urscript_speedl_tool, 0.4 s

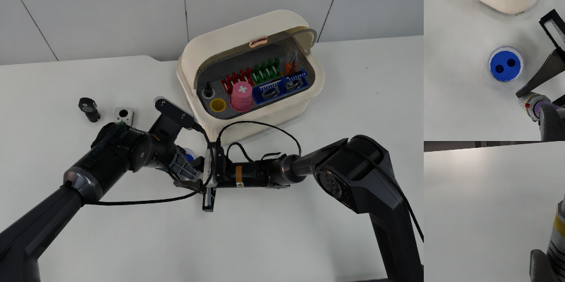R -73 814 302, -96 26 6, 7 1 100, 29. L -76 692 303, 23 91 34, 82 1 -58, 16. Camera 896, 0 90 44, 100 0 0

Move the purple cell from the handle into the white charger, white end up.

speedl(in_tool([0.000, 0.000, 0.000, 0.00, 0.00, 0.00]), a=5) # right
rq_move(207) # right
speedl(in_tool([0.138, -0.143, 0.008, 0.17, 0.23, -0.26]), a=5) # left
rq_move(228) # left
